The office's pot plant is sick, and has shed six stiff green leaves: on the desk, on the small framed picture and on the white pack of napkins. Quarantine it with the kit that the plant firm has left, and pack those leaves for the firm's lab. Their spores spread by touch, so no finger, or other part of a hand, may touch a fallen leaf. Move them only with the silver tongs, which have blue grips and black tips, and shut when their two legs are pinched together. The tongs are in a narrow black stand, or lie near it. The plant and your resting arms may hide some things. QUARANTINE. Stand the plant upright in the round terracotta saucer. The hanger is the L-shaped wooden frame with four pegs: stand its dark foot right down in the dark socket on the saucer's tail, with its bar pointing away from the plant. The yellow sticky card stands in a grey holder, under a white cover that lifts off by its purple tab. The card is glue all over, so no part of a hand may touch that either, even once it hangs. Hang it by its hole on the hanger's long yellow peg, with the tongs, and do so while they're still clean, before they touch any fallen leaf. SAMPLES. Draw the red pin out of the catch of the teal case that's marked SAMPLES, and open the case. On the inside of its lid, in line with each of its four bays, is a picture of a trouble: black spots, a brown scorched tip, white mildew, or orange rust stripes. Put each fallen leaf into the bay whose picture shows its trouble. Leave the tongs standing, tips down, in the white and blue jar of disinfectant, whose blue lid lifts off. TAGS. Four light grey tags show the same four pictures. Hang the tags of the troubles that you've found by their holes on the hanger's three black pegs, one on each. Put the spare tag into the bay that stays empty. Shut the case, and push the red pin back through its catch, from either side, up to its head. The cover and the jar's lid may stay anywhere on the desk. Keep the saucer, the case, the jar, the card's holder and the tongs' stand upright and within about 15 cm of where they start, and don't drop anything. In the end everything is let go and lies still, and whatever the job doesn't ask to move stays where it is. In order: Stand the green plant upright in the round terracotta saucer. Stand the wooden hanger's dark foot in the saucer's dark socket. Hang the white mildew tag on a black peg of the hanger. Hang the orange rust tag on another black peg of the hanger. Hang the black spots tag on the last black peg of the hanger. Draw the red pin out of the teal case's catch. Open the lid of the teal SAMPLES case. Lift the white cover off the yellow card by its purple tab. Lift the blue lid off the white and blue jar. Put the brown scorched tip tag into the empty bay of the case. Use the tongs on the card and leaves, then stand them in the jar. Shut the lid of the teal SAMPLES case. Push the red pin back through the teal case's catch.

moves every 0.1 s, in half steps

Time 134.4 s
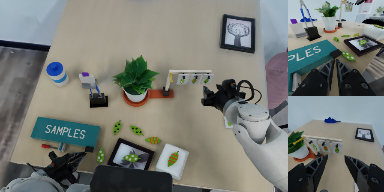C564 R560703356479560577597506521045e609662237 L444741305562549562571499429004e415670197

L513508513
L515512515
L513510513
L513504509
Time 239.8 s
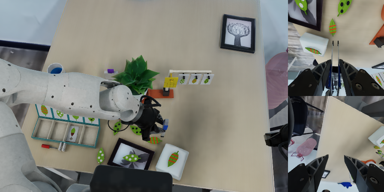C564 R602695311492594533402499478043e601599219 L519716323562579497503502600023e413623315

L499512488
L499512488500502498500
L499510488e494516499
L498508494
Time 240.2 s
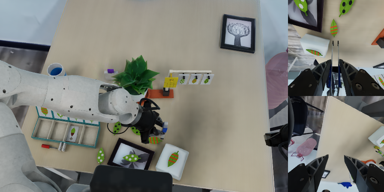C564 R602695311492594533402499478043e601599219 L519718321563578496505501600023e412625315

L502508496
L502510496502500498500
L500510496
L499512492
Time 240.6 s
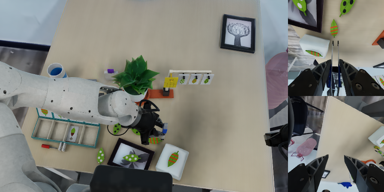C564 R602695311492594533402499478043e601599219 L519719320563577497505500600023e412626315

L499512494
L499512494
L499512494
L500512496
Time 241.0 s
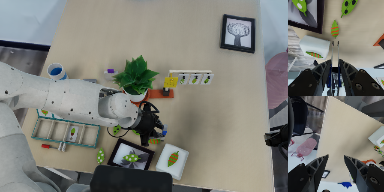C564 R602695311492594533402499478043e601599219 L519721319563577497505500600023e412627315

L500512496
L500512498
L500508498
L500504498
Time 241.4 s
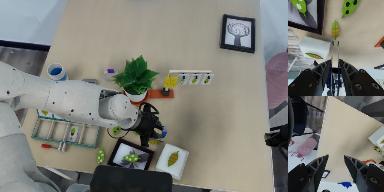C564 R602695311492594533402499478043e601599219 L519722319563577497505500600023e412628315

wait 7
L500508500502500500500
L500516500
L500518500
L500510500
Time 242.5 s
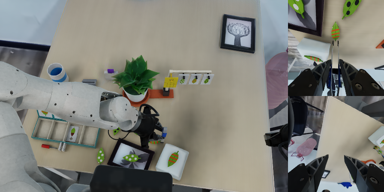C564 R602695311492594533402499478043e601599219 L519725319563577497505499600023e413629316

L500508500
L500510500
L500510502
L500508502
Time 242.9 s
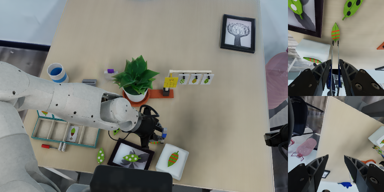C564 R602695311492594533402499478043e601599219 L519726319563577497505500600023e414630316

L500506502
hold
L498502500500500500486
L498502500500500500486
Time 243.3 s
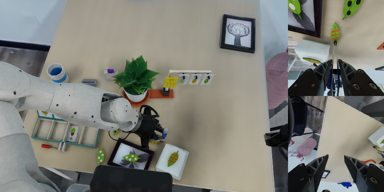C564 R602695311492594533402499478043e601599219 L519727319564577497505499600018e414630316

L498502500500500500491
L498502500500500500492
L498502500500500500492
L498492500
L498482500
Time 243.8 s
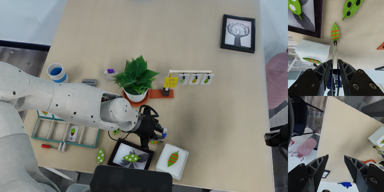C564 R602695311492594533402499478043e601599219 L519726319563577497505499600018e414630316

L500472500
L504468500
L504478502
L504488502
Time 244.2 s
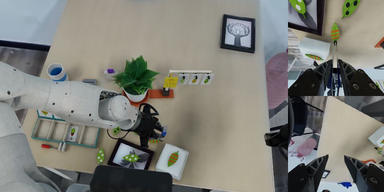C564 R602695311492594533402499478043e601599219 L518723319563577497505499600018e412628315

L502494500
L502494500
L504494500
L504494500
hold
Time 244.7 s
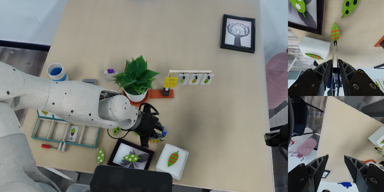C564 R602695311492594533402499478043e601599219 L519722319564577497505499600018e412628315

hold
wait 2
L490496505498500500490
L481492512496498500490
L475490518
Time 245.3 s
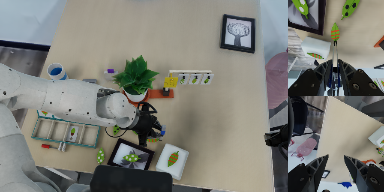C564 R602695311492594533402499478043e601599219 L517721320564577496505501600018e411627314

L476488520498496502490
L485494513
L483496511498496500490
L475494510
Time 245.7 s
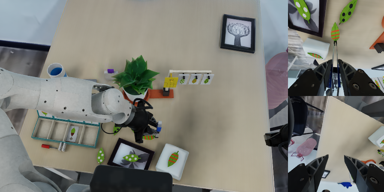C564 R602695311492594533402499478043e601599219 L513719322563577496503503600018e407625312

L471492514496496500490
L473490512
L477492512498496500490
L475494510
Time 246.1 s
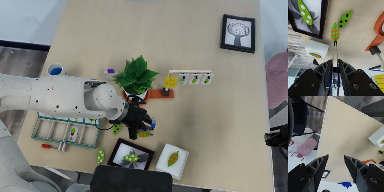C564 R602695311492594533402499478043e601599219 L508717324563577496501505600018e403624309

L472496506496496502490
L470496506
L470494506498496500490
L472496504
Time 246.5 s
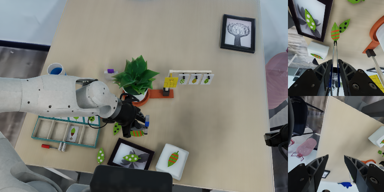C564 R602695311492594533402499478043e601599219 L502716325563578495499507600018e399623306

L474496504498496500490
L472496504496496500490
L468496505
L468498505498496502490e474508476
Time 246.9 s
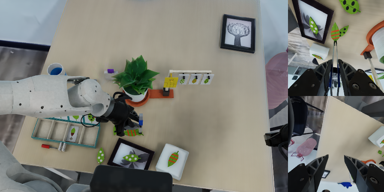C564 R602695311492594533402499478043e601599219 L497715326563578495496509600018e395623302

L474498504e478510480
L476496502498496500490
L472498502496496500490
L470498503498496500490
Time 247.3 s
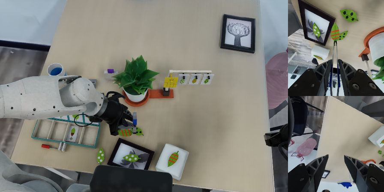C564 R602695311492594533402499478043e601599219 L492714326563578495494511599018e391624298

L468498507498494502490
L472498502
L474498502498496500490
L472498502498496500490
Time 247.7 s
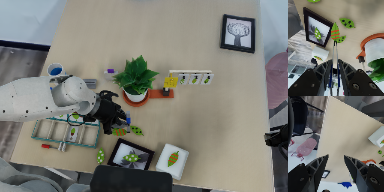C564 R602695311492594533402499478043e601599219 L486713327562578496491513599018e387624294

L468498503498494502490
L468498503498494502490
L474500502
L474500502500496502490
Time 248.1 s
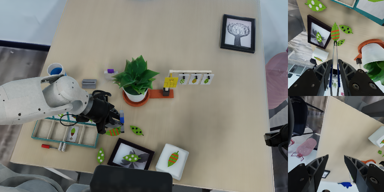C564 R602695311492594533402499478043e601599219 L480713327561579497488513598018e384625289

L470500503500494502490
L470498503498494500490
L470498503498494500490
L472500504e484518471
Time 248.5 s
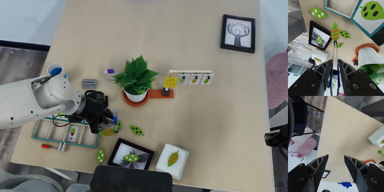C564 R602695311492594533402499478043e601599219 L475712327561579498484514598018e381626283

L472500504500494502490e483518469
L472500504498492502490
L472500500500494500490
L470500503500494500490
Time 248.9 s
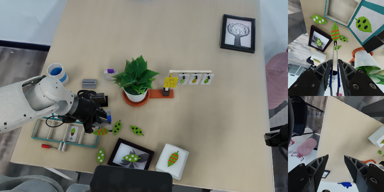C564 R602695311492594533402499478043e601599219 L469712328560580501480514597018e378629277

L474500502498494500490
L472500504500494502490
L468502505500492502490
L470500503500492500490
